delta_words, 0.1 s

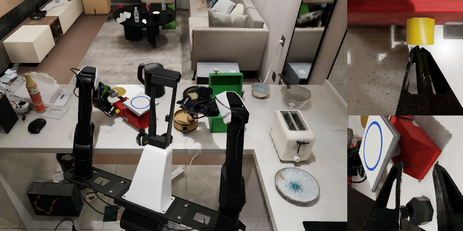R 24 830 1099, -64 39 66, 53 85 2, 25. L -339 951 1195, 38 82 42, 73 1 -68, 0. Camera 1003, -1 63 77, 100 1 0

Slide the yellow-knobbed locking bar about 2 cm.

R right 35 up 11 away 6 cw 1 tipright 6 open 5 L left 5 near 6 tipaway 0
